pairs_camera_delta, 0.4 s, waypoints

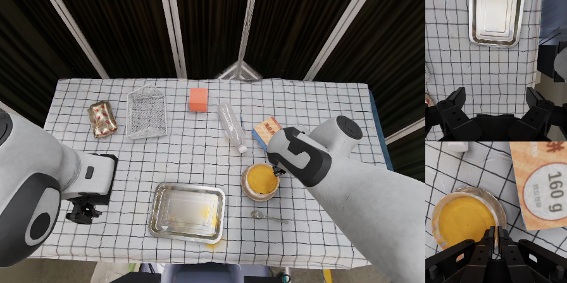R 233 107 803, -23 43 87, 91 -22 35, 5. L -268 125 553, -2 41 91, -4 91 -41, 85. Camera 855, 1 -37 -93

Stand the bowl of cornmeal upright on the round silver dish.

R: position x=-1 y=+2 z=-2 rotation rx=-0.5 ry=-0.4 rz=+0.1 grip=-1
